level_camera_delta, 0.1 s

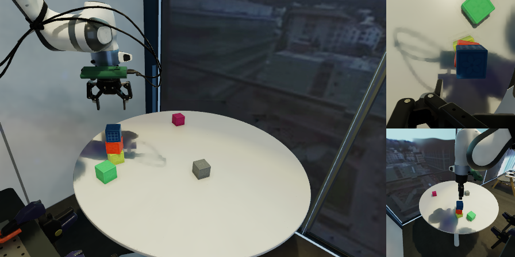R -273 346 754, 1 100 0, -98 1 -19, 88. Camera 578, 4 47 88, 100 -8 0

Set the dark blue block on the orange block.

R499496499499499501501
